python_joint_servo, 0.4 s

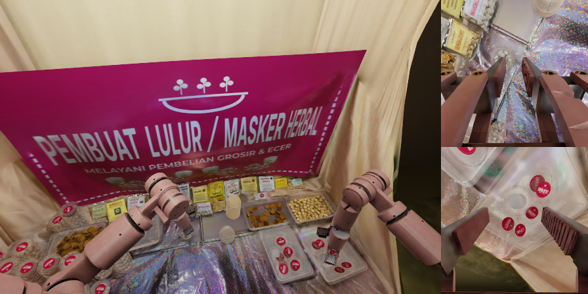R joints -75 68 77 -100 25 107 -32, 395 -376 91, 4 -15 -99, 89 -45 11, 68. L joints -107 -123 120 -83 18 95 7, 459 121 130, 22 -10 -97, -80 -59 -12, 22. Torso joints 216. Base. Camera 57 1 833, 77 0 -63, 1 -100 0
right.servo_j([-1.310, 1.192, 1.340, -1.747, 0.430, 1.860, -0.559])
right.gripper.move(0.068)
left.servo_j([-1.876, -2.142, 2.096, -1.450, 0.317, 1.663, 0.127])
left.gripper.move(0.022)
torso.move(0.216)
base.move(0.000, 0.000, 0.000)

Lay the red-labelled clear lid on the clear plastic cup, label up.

right.servo_j([-1.321, 1.203, 1.330, -1.676, 0.406, 1.779, -0.573])
right.gripper.move(0.069)
left.gripper.move(0.023)
base.move(0.000, 0.000, 0.001)
